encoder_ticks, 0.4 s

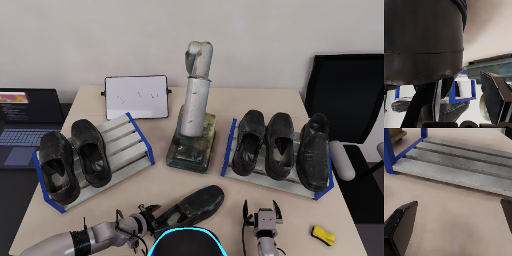R joints 13 -13 -13 -27 11 21 7, 274 -255 56, 97 -11 -22, -8 -99 15, 86. L joints -75 92 -91 -44 101 -17 -12, 235 80 79, 49 -56 -67, 78 63 4, 39. Camera 1 3 837, 61 -3 -79, -2 -100 2
2196,1902,1895,1736,2169,2289,2124,86,1199,3093,1010,1549,3193,1850,1913,39

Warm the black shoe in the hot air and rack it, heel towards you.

2196,1902,1895,1736,2169,2289,2124,86,1198,3097,1011,1540,3183,1843,1914,39
